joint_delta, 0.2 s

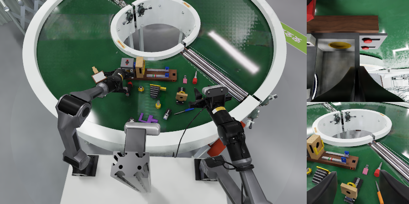R joints 16 42 -42 -1 27 1, 254 -227 293, 91 23 -35, 25 -97 2, 53. L joints -23 112 -68 91 18 75, 497 160 79, 81 0 -59, 0 100 0, 6. Camera -145 -39 921, 47 1 -88, 4 -100 1

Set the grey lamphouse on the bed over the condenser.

R500500500500500500501 L484511483473507520498
